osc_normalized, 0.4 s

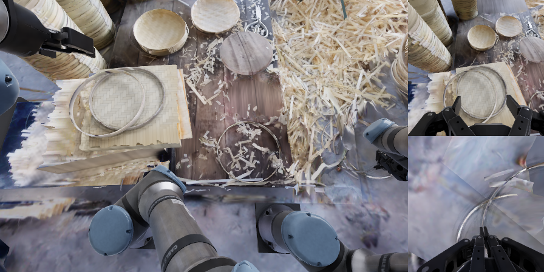R 234 -694 37, -3 -8 -100, 84 53 -7, 4. L 375 308 496, 48 -2 -88, -1 -100 2, 87. Camera 68 6 821, 34 3 -94, 3 -100 -2

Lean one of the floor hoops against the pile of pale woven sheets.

[0.000, 0.001, 0.118, 0.000, 0.000, 0.000, 1.00, 0.000, 0.000, 0.000, 0.000, 0.000, 0.000, -1.00]
